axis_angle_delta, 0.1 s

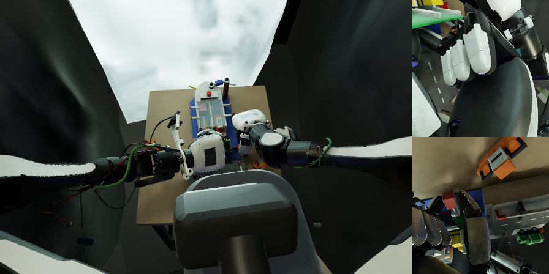R 418 -94 22, -11 56 -82, -99 -5 10, 17, tips 44 94 64, 45 51 70, 22 75 5, 35 74 -9, 46 75 -28. L 383 18 73, 12 -15 -98, 4 -99 15, 0, tips 40 -86 67, 38 -59 69, 22 -73 14, 35 -74 -2, 50 -73 -16. Camera 22 43 765, 51 -3 -86, -4 -100 1

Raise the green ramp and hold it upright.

right position: 0.0 0.4 0.1; rotation: 0.52 -0.25 0.82 0.5; gripper: 0.0; thumb: 0.0 0.0 0.0; index: 0.0 0.0 0.0
left position: 0.7 -0.5 0.8; rotation: -0.81 -0.52 -0.28 1.7; thumb: 0.0 -0.1 0.0; index: 0.0 0.1 0.0
